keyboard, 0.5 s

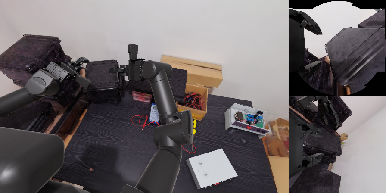R -166 562 598, -62 56 55, 78 47 40, 71. L -387 576 638, 0 63 78, -61 62 -50, 108. Camera 861, 0 81 59, 100 0 0

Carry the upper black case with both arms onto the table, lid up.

R> a16 f10 w28 k1 j10
